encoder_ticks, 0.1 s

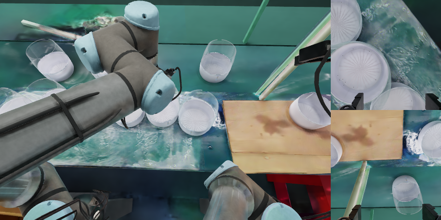R joints 44 -127 111 -96 -70 -40, 372 -369 437, 49 -2 -87, 3 100 -1, 88. L joints 44 -90 107 -99 -91 -95, 396 72 216, -11 8 -99, -74 66 13, 87. Camera 78 -7 748, 45 1 -89, 1 -100 -1
2549,599,3309,958,1247,1590,88,2544,1026,3262,917,1009,973,87

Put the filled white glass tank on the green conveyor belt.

2549,599,3309,958,1247,1590,88,2519,1055,3257,921,1005,906,87
